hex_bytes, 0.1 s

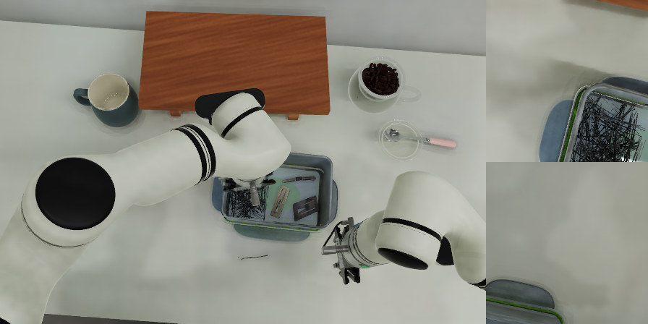R 177 754 68, 0 100 0, 11 0 -99, 18. L 27 781 196, 4 100 5, 99 -5 15, 1. Camera 851, 2 95 30, 100 -2 0

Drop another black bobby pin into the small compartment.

800800800800800800B727F9800800800800800FFF
